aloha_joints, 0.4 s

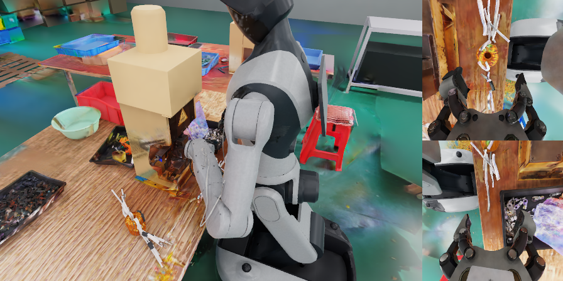R joints -142 -12 110 -131 -57 -39 27, 195 -223 147, 5 52 -85, 100 -8 1, 99. L joints 86 -53 -47 -125 64 -37 -66, 187 56 107, 0 -46 -89, -100 -3 2, 103. Camera -109 819 951, 28 -73 -63, -93 -37 1
[1.499, -0.925, -0.827, -2.177, 1.122, -0.649, -1.149, 0.86, -2.475, -0.210, 1.926, -2.282, -0.993, -0.686, 0.468, 0.82]

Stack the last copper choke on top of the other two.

[1.450, -0.957, -0.781, -2.150, 1.130, -0.642, -1.154, 0.86, -2.475, -0.210, 1.926, -2.282, -0.993, -0.686, 0.468, 0.82]
